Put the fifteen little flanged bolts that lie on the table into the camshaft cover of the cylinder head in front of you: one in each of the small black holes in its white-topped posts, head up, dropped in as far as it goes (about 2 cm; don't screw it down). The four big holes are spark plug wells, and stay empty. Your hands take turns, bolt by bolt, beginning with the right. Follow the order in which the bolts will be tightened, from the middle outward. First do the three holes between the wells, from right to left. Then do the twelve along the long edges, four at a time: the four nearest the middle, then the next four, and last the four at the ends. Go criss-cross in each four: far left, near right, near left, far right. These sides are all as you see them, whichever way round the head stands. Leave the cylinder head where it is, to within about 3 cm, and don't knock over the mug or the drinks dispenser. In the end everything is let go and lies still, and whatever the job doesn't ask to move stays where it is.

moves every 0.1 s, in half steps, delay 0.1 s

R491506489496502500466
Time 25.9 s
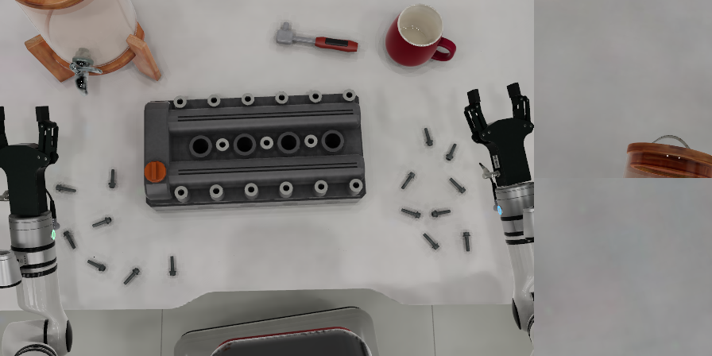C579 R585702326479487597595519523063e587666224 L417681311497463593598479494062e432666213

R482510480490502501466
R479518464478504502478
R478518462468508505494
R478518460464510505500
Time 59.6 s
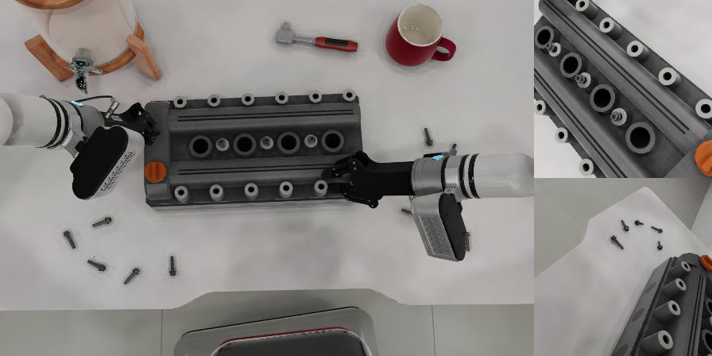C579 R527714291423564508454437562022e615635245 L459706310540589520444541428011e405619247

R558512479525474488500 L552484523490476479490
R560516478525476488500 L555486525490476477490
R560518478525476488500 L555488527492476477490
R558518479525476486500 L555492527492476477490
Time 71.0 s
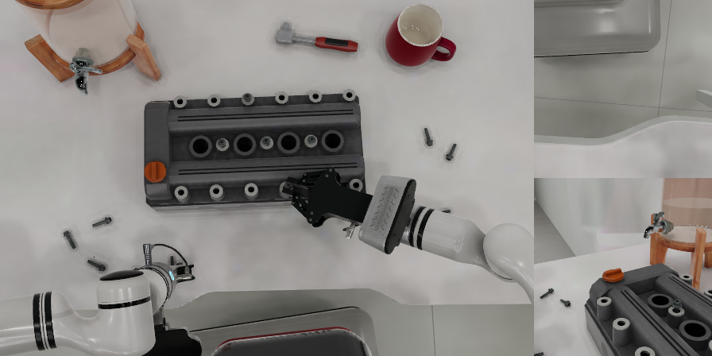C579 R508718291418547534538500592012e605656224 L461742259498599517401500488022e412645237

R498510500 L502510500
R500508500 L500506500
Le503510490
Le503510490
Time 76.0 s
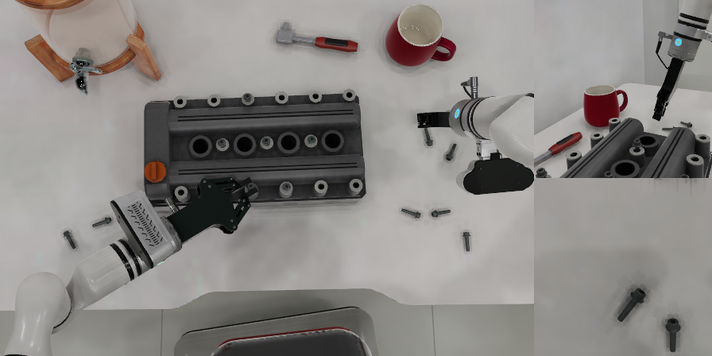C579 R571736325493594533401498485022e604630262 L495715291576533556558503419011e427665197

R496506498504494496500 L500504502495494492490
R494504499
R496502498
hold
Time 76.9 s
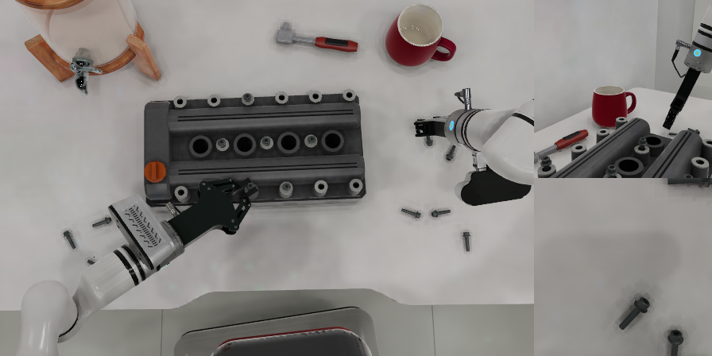C579 R571738322494594534402500483022e606632260 L495716291575532557561500420011e429665196

R504514480 L500504500
R503512484
R501508490 Le486494503
R499508490 L500502498e484494503
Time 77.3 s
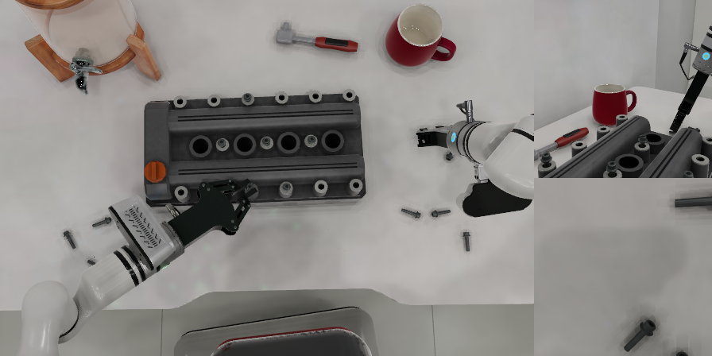C579 R572740319494594534402500483022e607633259 L496716291576531558561499421011e429665196

R499510490 L494508499
R499512490 L496510500
R497510492 L502508500
R498510496 L502510500
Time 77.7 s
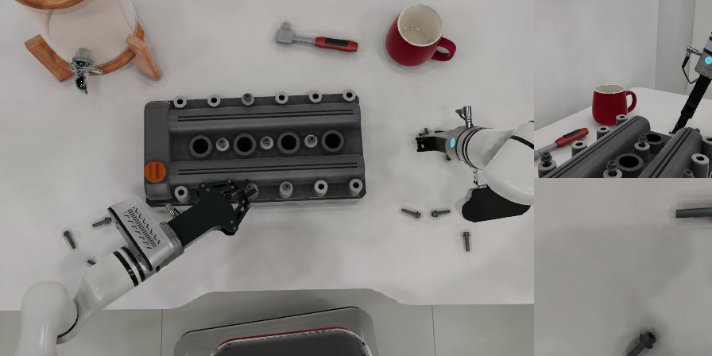C579 R572742318494594534402500482022e607634258 L495717291576531558561499421011e428665197

R500512496 L502510502
R500508498 L502508500
L502504500
hold
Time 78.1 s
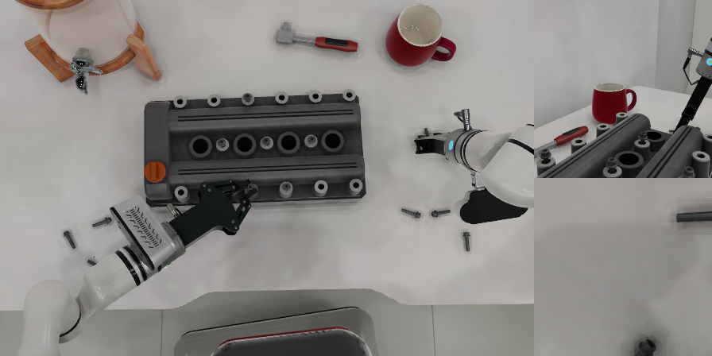C579 R572743318494594534402500483022e607635257 L495718291576531558561499421011e429665198

Le490496503
Le490496503
hold
hold
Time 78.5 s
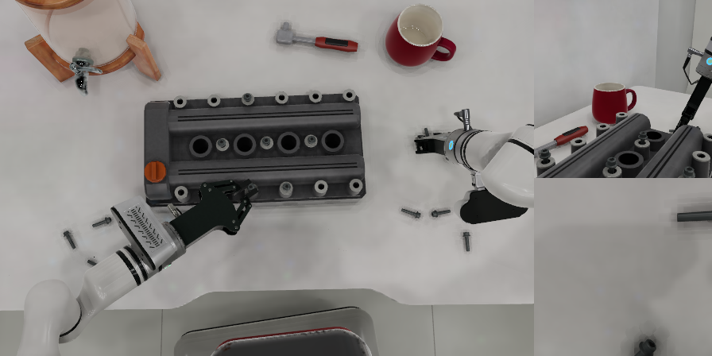C579 R572743318494594534402500482022e607635257 L495718291575531558561499421011e428665198

hold
R500500500500500500478 L500502500500500500514
R500500500500500500478 L500500500500500500512
R500500500500500500489 L500500500500500500509
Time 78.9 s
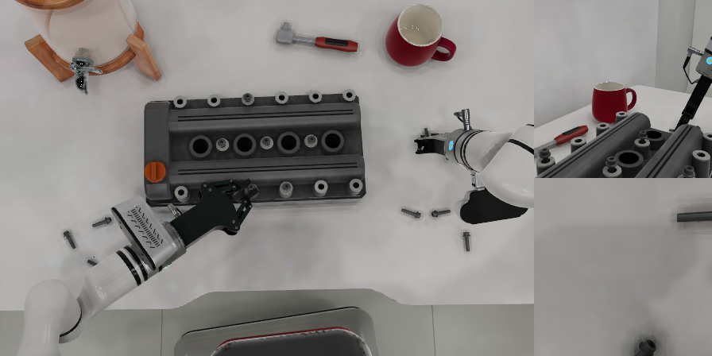C579 R572743318494594534402500482012e607635257 L495719291575532557561499421021e428665198

R500500500500500500489
R498484500498502502489 L496484500500500502500
R496470500496506504490 L490472499499500506500
R490452505491516511490 L471470495495502513500e429464497
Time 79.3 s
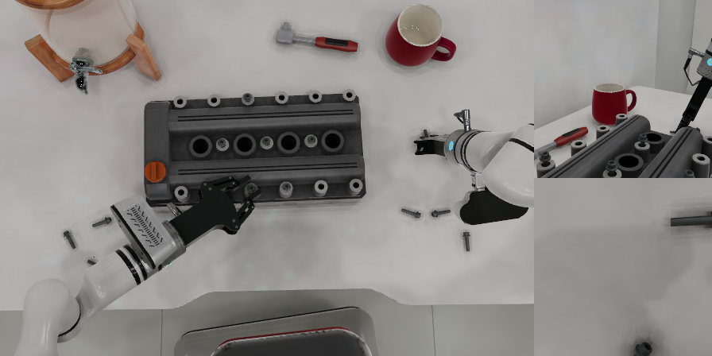C579 R571741317493594532401498484012e607633258 L495715291575533557561499421022e423662198

R482444506488522517490 L455476490492504521500e406446507
R475442508488526519490 L441482493490504525500
R472448507486528519490 L441488491492506527500
R463452507484526522490 L439494490490506527500
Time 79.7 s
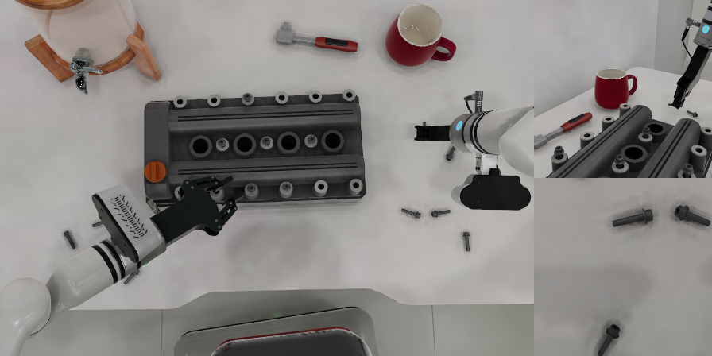C579 R565731317485596524401483504012e608628260 L486711289571547552559500419022e408652201

R461456510486528519490 L439498492490506525500
R459460510486528519490 L437500494492506527500
R455462508484526522490 L439502492492506525500
R453468508484528522490 L441502493492506527500
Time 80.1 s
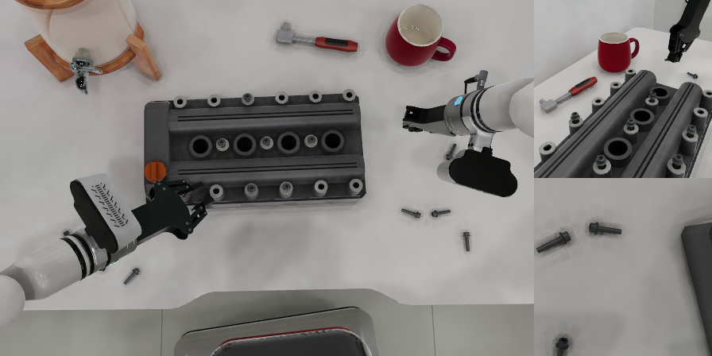C579 R557722319474595518408470526012e606626263 L474711287563562546556503417022e396637208

R446470507484528522490 L443506491490504525500e472428543
R444474507484526522490 L443506493492508525500
R445474509484526522490 L441508495490506525500
R444478507484528522490 L443512491488506525500
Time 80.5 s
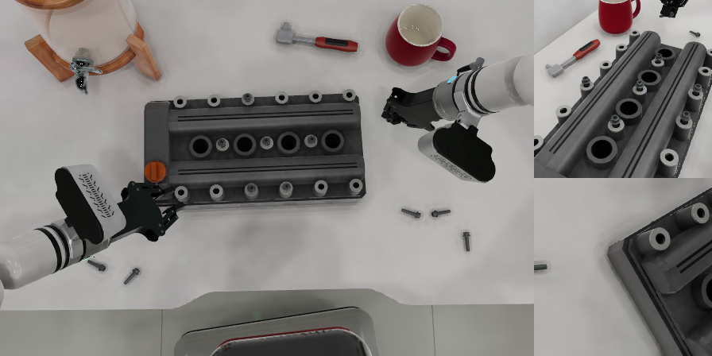C579 R546717320463592513421461547012e603627265 L463714285553576538554504416022e391625216

R444480507486526521490 L445510491490508523500
R444482507484526520490 L447514491488506523500
R444484507484528522490 L445518491488504523500
R440484508486526521490 L445516493490506525500
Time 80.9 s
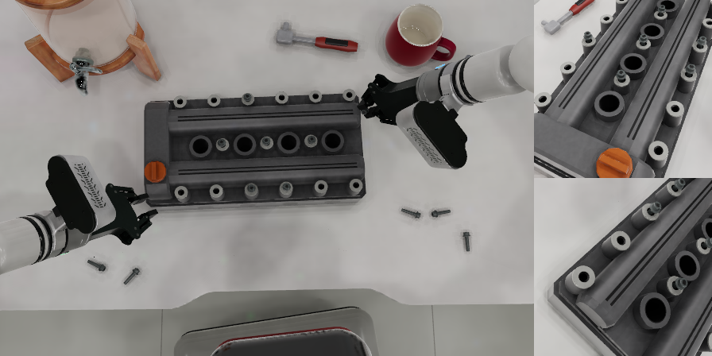C579 R535713322452587512439457566012e600629266 L453716282541586529549506413022e391617221

R444488507484526522490 L443518491488504523500
R445490509484526522490 L445520493488504523500
R443490511484528522490 L447524493488504523500
R441494510484528522490 L451524492488504523500
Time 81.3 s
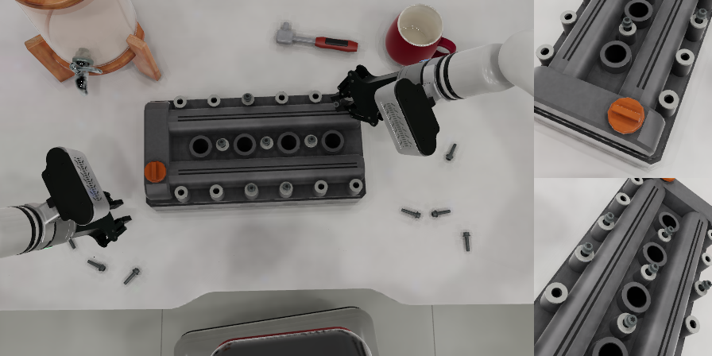C579 R524711324441580513461458582012e597633267 L441721280527594520546506412022e392614227

R443496509486526523490 L453526492488504523500
R446498507486526523490 L459528494488506523500
R454502506484528522490 L463528493488506521500e517518531
R460504506484528522490 L474526496488504521500e521522534
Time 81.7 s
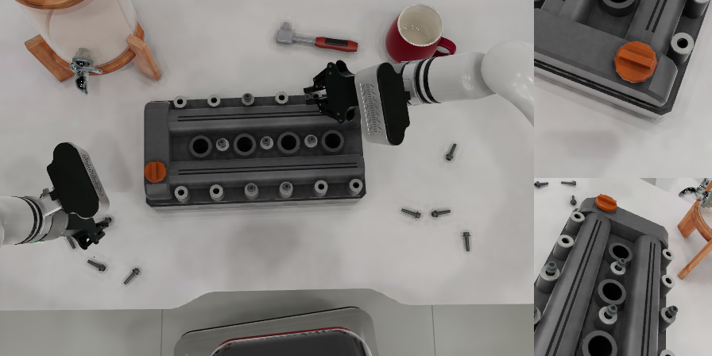C579 R514711326432572518484463591012e594638265 L432726279511599511543505410022e395615234

R464504505484528522490 L478526496488504521500
R472508505484528522490 L486522497488506521500
R476506506484526522490 L486520497488504523500
R480508504484526522490 L494518501488506521500
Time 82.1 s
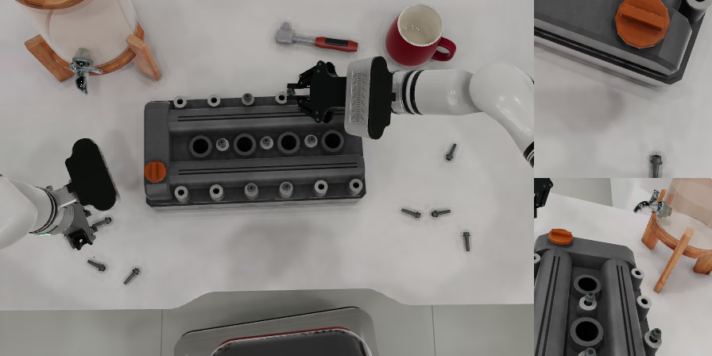C579 R508712327426563524508473596012e593644262 L427731277495600502540504409022e401619242

R484508505484528522490 L496518500488506521500
R492506501489518513490 L500510500493504513500
R492504501491516515490 L502510500493504513500
R492506505488522519490 L494512499490504519500
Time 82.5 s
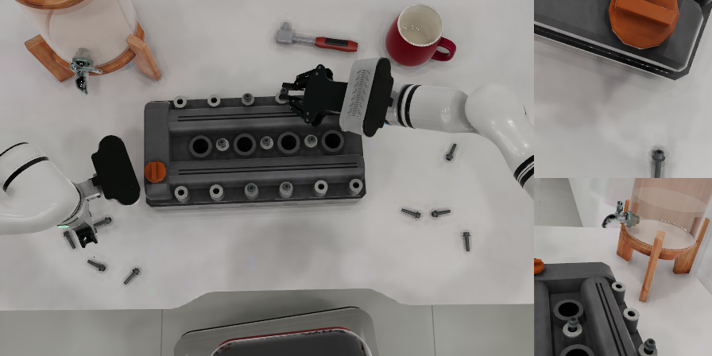C579 R506713329423556531525483595012e592649257 L425733277483599496538502407022e409622249

R496512500484526522490 L502514500488504521500
R498510502484526522490 L504512500490504519500
R498510500487520515490 L506510499491504515500e542534516
R498510500491514511490 L504510500493504511500e533532507
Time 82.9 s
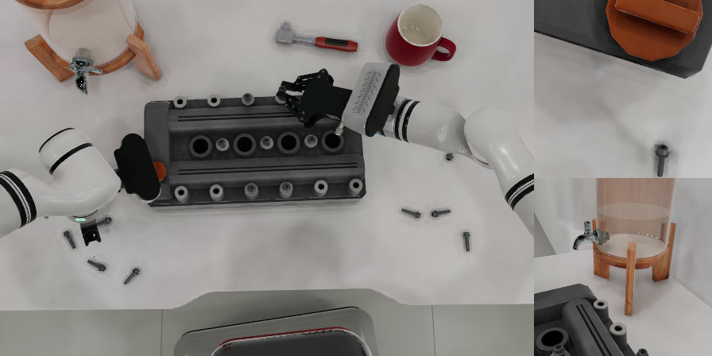C579 R505715329422549538543497590012e591654252 L425735278470595490535501406022e417626255

R498504500497508506490 L502508496496502504500
L499504494
hold
hold
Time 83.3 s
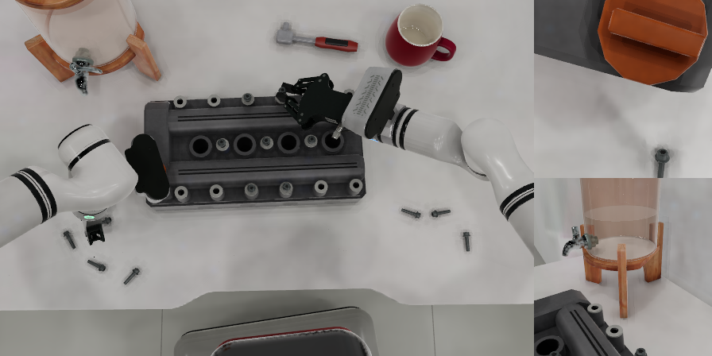C579 R505716329422548540546500589012e590656250 L426736277468594489534500406022e420629256

hold
R500498500 L506504501
R502500500 L512508503
R502502500 L514512505
R502504498 L515512507
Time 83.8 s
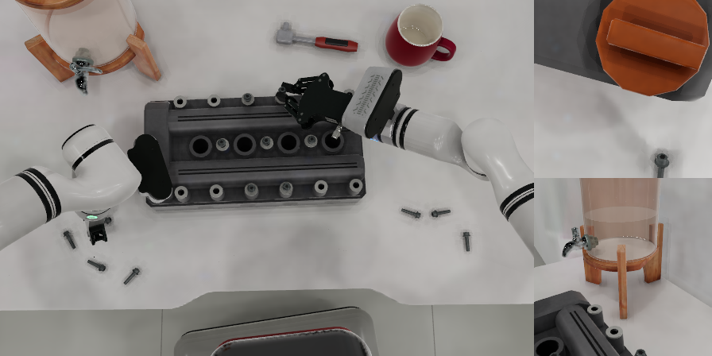C579 R505716329422548541546500589012e590656250 L427738277468594488534500406022e422630256

R500506498 L515512509
R500506500 L515512507
L509508505
R502502498 L506508503
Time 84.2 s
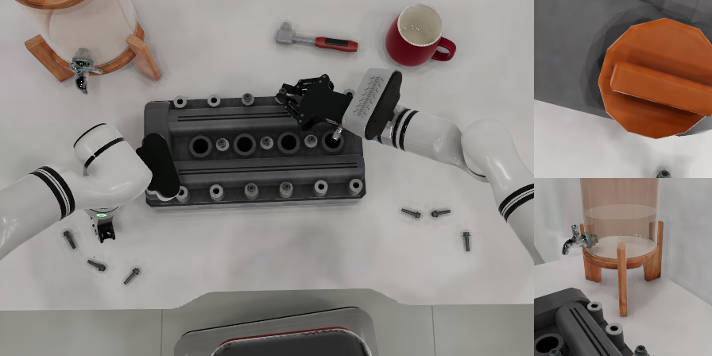C579 R506717329422548541546500589012e589656250 L429740278468594488534500406022e424632257

R502504498 L507510505
R502506500 L508512503e512518497
R500508500 L506510503e510518495
R496508500 L504512498
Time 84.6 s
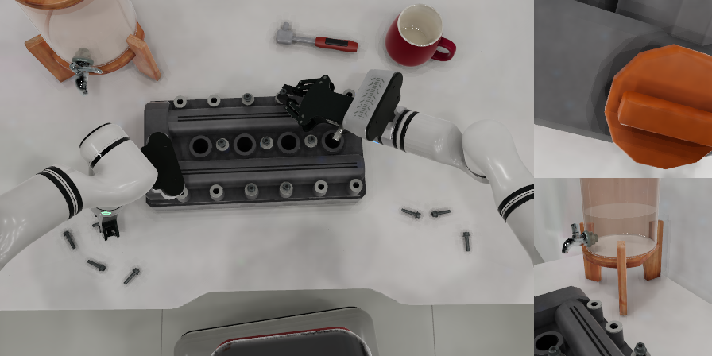C579 R506718329422547541546500589012e589657250 L430742280468594489534500406022e426634256

R496510500 L502512498500498500500
R498506500 L504508500
hold
hold
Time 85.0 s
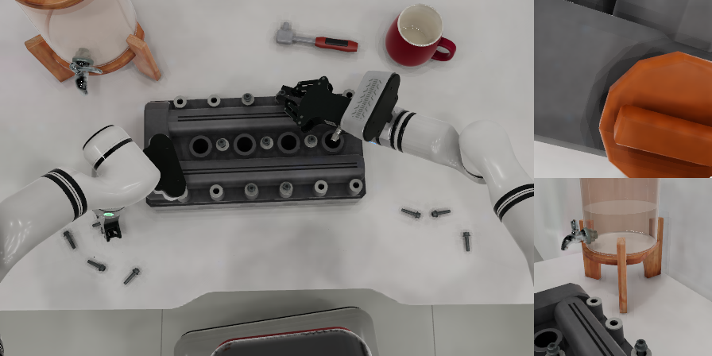C579 R505719329422548541546500589012e588657250 L430743279468594489534500406022e427635256

hold
R500500500500498500514 L502502500500500500478
R500500500500498500512 L502502500500500500478
R500500500500500500509 L500500502500500500489
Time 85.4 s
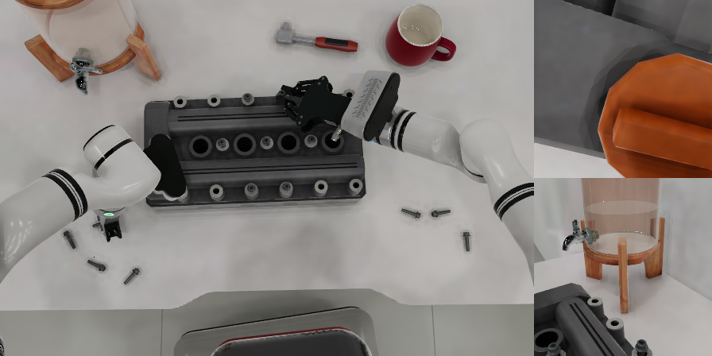C579 R505719329422548540546500589021e588657250 L430743279468594488534500406011e427635256

L500500502500500500489
R506488497500498496500 L502484502502498498489
R512476495497498492500 L504470502504498496490
R535466489497496486500 L505446510507496489490
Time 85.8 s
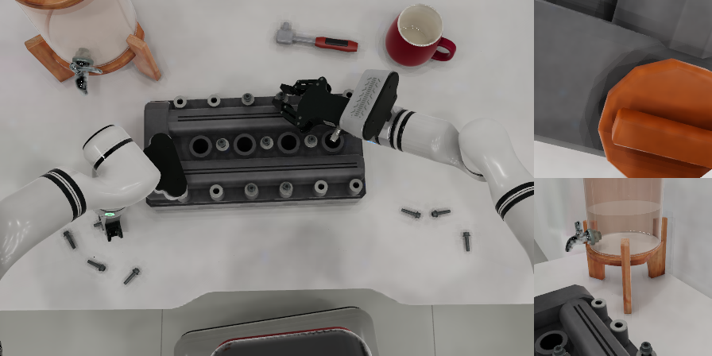C579 R505716328422550538545501589022e591654251 L432740280470595490535501406011e424633256

R554470477494494480500 L505434514509494485490
R551480485498496482500 L499448512507496489490
R555486483498494482500 L505454516509496489490
R562490472494494480500 L522448522511494485490
